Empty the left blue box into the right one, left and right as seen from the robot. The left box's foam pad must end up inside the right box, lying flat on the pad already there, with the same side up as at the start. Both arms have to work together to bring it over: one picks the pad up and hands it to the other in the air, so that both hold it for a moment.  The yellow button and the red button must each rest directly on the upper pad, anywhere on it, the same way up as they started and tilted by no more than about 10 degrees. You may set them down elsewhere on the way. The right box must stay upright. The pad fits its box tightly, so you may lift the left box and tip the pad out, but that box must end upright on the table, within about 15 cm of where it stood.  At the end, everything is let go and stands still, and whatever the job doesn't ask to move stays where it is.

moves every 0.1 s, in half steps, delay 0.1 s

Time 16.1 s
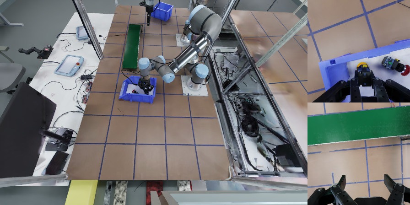C562 R497688586495600500507500600087 L495731400504599489405507531030

L490448506
L490448506
L490448508
L492458506
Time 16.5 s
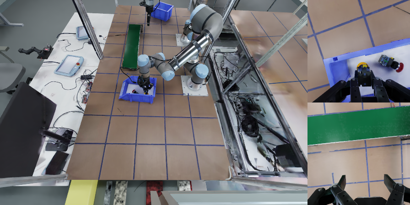C562 R497688586495600500507500600087 L494726400504599489405507531030

L492458506
L490458506
L490454506
L490452506
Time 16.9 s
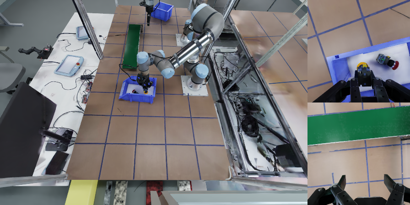C562 R497688586495600500507500600087 L493721401504599489405507531030

L490450506
L490450508
L490448508
L492456506
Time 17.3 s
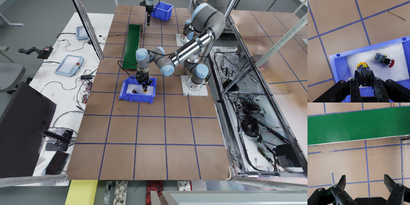C562 R497688586495600500507500600087 L492715402504599489405507531030

L492456506
L490456506
L490452506
L490450506
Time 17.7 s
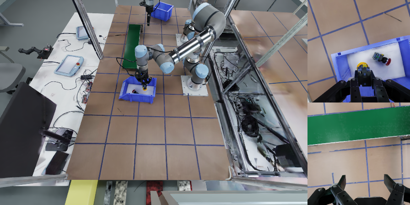C562 R497688586495600500507500600087 L491710403504599489405507531030

L490450506
L490450508
L490448508
L492458506
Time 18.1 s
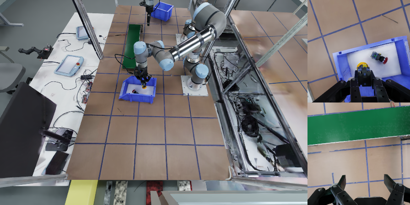C562 R497688586495600500507500600087 L490704404504599489405507531030

L492458506
L492456506
L492454506
L492454506
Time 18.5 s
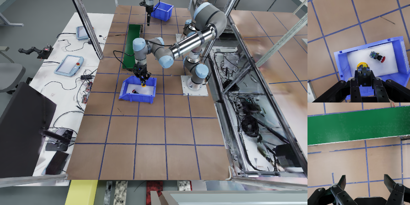C562 R497688586495600500507500600087 L489699405504599489405507531030

L494464504
L496476504
L498484502
L498492502
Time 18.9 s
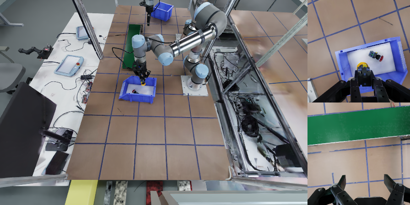C562 R497688586495600500507500600087 L488695405504599489405507531030

L498494500
L500496500
hold
hold
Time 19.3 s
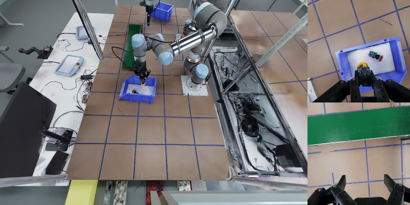C562 R497688586495600500507500600087 L488694405504599489405507531030

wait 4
L496502508500502500490
L485510534500512500490
L472520573500526500490
L456534625502544500490
L448548680502562500490
L445562736502580500490
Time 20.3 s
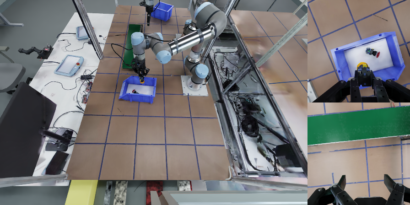C562 R497688586495600500507500600087 L485696413503599489408507540030

L460552697502568500490
L470560737500578500490
L485568775500590498490
L493556728500574498490
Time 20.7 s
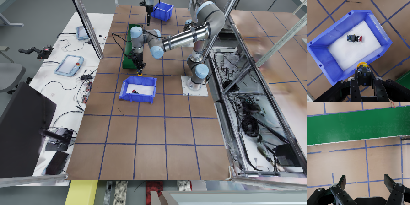C562 R497688586495600500507500600087 L479702439499599490425506565030

L513566772500588498490
L516550704500566500490
L542562753500582500490
L538550693500562500490
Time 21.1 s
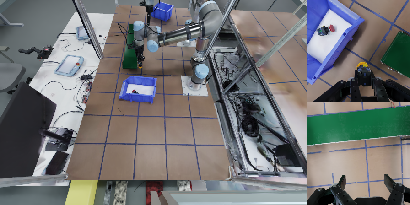C562 R497688586495600500507500600087 L479709468496599490450507587030

L568562748500580500490
L558548690500562500490
L594562741500580500490
L578548684500562500490
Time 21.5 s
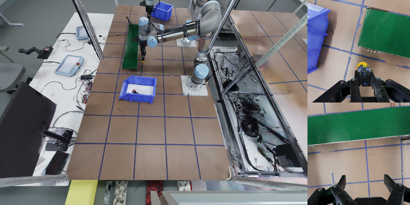C562 R497688586495600500507500600087 L485715495493599492478506597030

L617560728500580500490
L596546673500562498490
L635558710500578498490
L673566731500588500490
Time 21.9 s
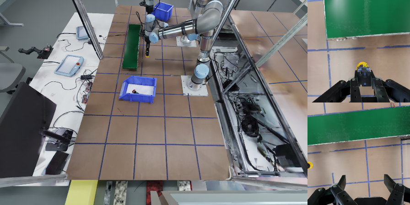C562 R497688586495600500507500600087 L496721520491599494507506600030

L648554687500574500490
L676560696500580500490
L692560686500582500490
L657548643500564500490
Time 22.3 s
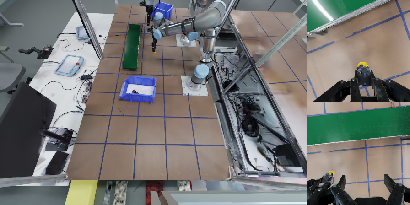C562 R497688586495600500507500600087 L515728544490599498539506592030

L666548635500566500490
L660544617500560502490
L651542601498554502490
L623534578498544500490
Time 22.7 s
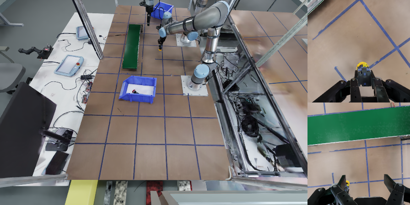C562 R497688586495600500507500600087 L535733562489599501563506577030

L586524551498530500490
L551516528500518500490
L528510515500510500490
L514508508
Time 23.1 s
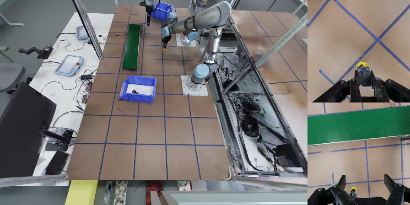C562 R497688586495600500507500600087 L546736569489599502573507568030

L508506504
L504506502
L504504500
hold
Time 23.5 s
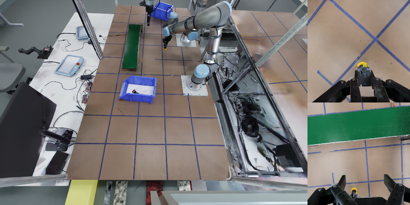C562 R497688586495600500507500600087 L548736570489599502574507566030

hold
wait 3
L498510500
L498522500
L498534500
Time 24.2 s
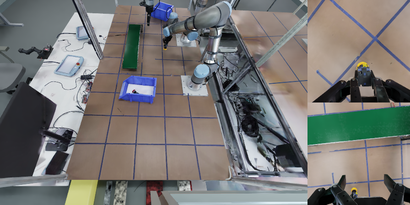C562 R497688586495600500507500600087 L548737570489599502575507566030

L498542500
L498536500
L498526500500500500524
L498514500500500500524
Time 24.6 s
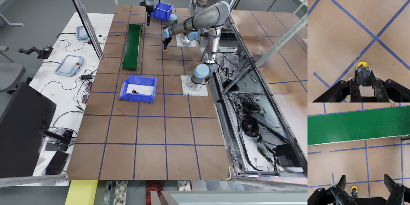C562 R497688586495600500507500600087 L548741570489599502575507566030

L498508498500500500524
L498504498500500500524
L498502498500500500518
hold
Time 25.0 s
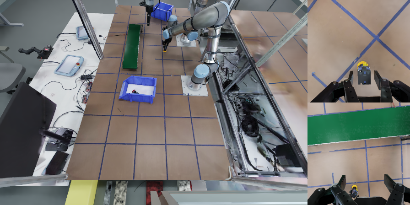C562 R497688586495600500507500600087 L548743570489599502575507566053

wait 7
L502486500
L504476500
L506464500
L504454502
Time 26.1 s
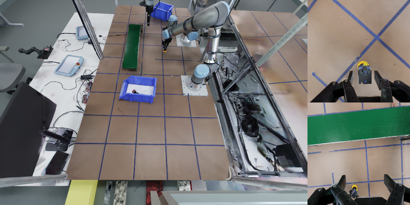C562 R497688586495600500507500600087 L548742569489599502575507566054

L506450502
L506448502
L506448502
L506446502
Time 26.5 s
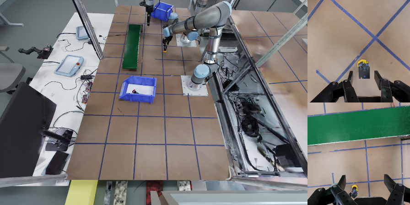C562 R497688586495600500507500600087 L548737569489599502575507566054

L504458502
L504470500
L502482500
L502490500
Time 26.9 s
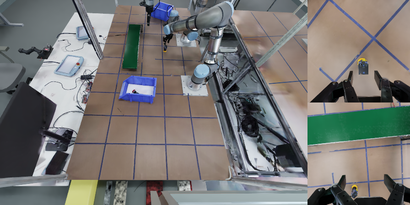C562 R497688586495600500507500600087 L549732569489599502575507566054

L500494502
L500496502
L500496502
hold
